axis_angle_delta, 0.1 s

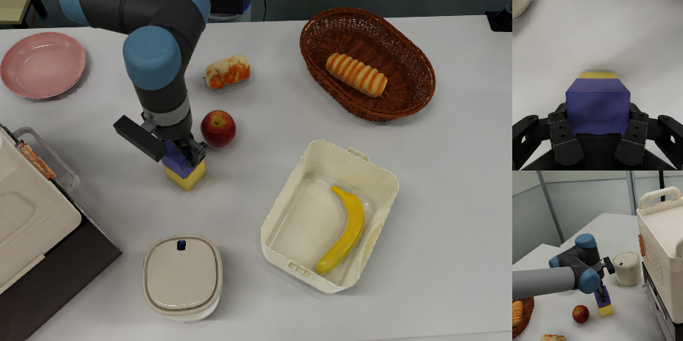R 673 -30 112, 0 0 -100, -58 -81 0, 56. Camera 1063 111 862, -43 1 -90, -2 100 2

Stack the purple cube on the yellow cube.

position: 0.0 0.0 -0.3; rotation: 0.23 0.97 -0.07 0.2; gripper: 1.6
